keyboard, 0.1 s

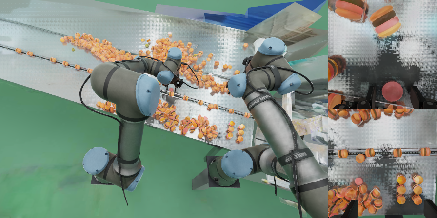R 375 756 478, 0 100 0, 95 0 -31, 88. L 59 993 681, 0 100 0, 99 0 -13, 51. Camera 999, 1 88 47, 100 -1 0

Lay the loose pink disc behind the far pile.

L> x40
